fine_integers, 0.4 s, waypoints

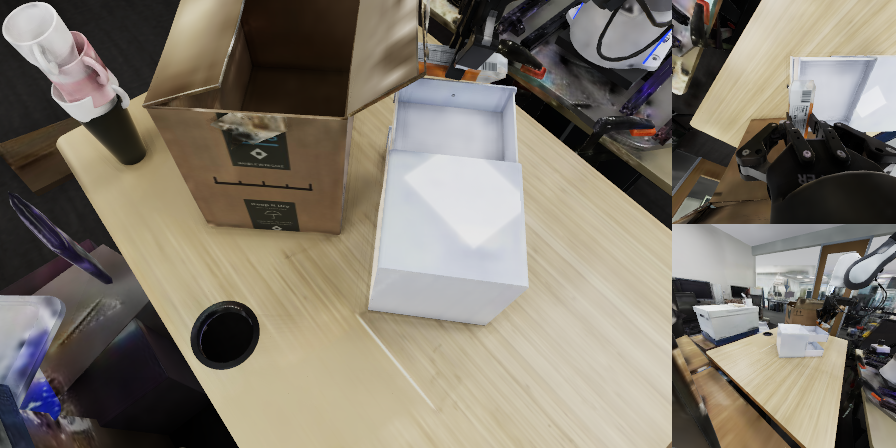R 406 -63 199, 10 -12 -99, 77 64 0, 34. Camera 819 174 620, -30 -34 -89, -75 66 0
40649,-6276,19925,12760,27078,-985,3425

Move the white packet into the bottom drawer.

35190,-9470,17425,12755,27202,-931,3419
